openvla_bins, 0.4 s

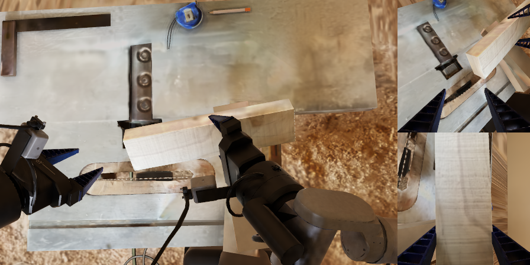R 32 5 721, -47 -44 77, -19 -80 -57, 77. L -209 52 681, 56 -31 77, 78 50 -37, 66. Camera 873, -11 -10 -99

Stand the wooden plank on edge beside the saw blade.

74 158 127 158 105 42 146 190 119 116 68 151 195 162
